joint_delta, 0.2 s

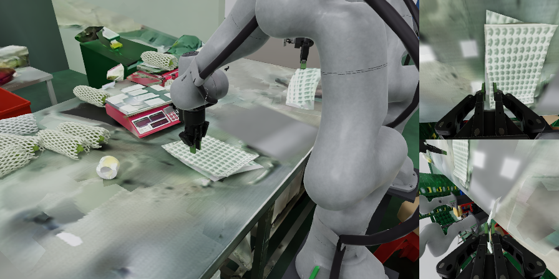R joints -41 33 -6 -82 17 75 -70, 419 -587 227, -25 62 -75, 28 -69 -66, 8. L joints -16 18 0 -125 -1 143 -11, 536 103 94, 0 -1 -100, -7 -100 1, 23. Camera -46 837 719, 49 -69 -53, -82 -58 0

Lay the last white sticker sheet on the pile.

R500505499505497498498492 L499488502487502501501501
